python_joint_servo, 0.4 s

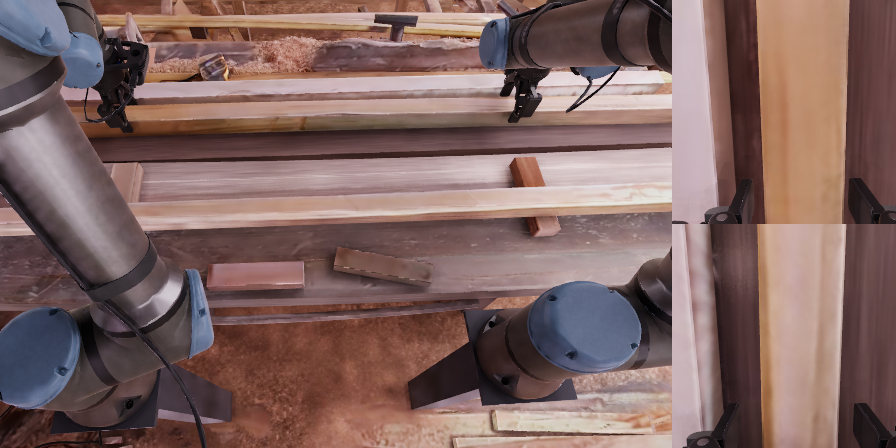R joints -88 -110 -113 -46 91 93, 538 -458 41, 0 0 -100, -100 1 0, 75. L joints -72 -109 -114 -45 91 109, 542 397 38, 0 0 -100, -100 1 0, 65. Camera -111 0 757, 45 -5 -89, -6 -100 3
right.servo_j([-1.529, -1.914, -1.975, -0.807, 1.592, 1.621])
right.gripper.move(0.075)
left.servo_j([-1.250, -1.909, -1.995, -0.786, 1.589, 1.899])
left.gripper.move(0.065)

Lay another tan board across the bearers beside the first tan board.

right.servo_j([-1.529, -1.923, -1.981, -0.794, 1.592, 1.621])
right.gripper.move(0.076)
left.servo_j([-1.251, -1.921, -1.998, -0.772, 1.589, 1.898])
